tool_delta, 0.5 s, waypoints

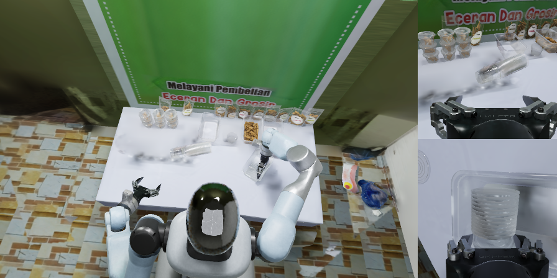R 342 1428 515, -3 93 -38, 51 34 79, 71. L -273 1249 414, 32 57 75, 93 -4 -36, 104. Camera 1477, 2 88 47, 100 -2 0

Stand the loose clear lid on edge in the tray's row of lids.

R499502507500499499493
